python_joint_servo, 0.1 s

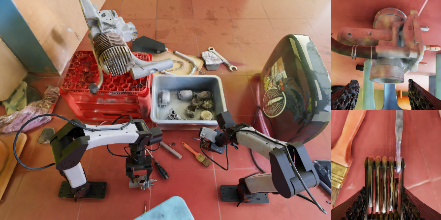R joints 22 79 36 -32 -15 -49, 216 -220 34, 13 32 -94, 95 -32 3, 40. L joints -60 102 66 -73 35 -65, 35 95 95, -64 -5 -77, 15 -99 -6, 57. Camera -169 -14 946, 54 1 -84, 2 -100 0
right.servo_j([0.377, 1.376, 0.623, -0.561, -0.258, -0.850])
right.gripper.move(0.040)
left.servo_j([-1.044, 1.777, 1.158, -1.280, 0.614, -1.131])
left.gripper.move(0.057)

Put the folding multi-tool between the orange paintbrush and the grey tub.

right.servo_j([0.372, 1.404, 0.585, -0.534, -0.264, -0.854])
right.gripper.move(0.000)
left.servo_j([-1.026, 1.788, 1.131, -1.224, 0.634, -1.100])
left.gripper.move(0.056)
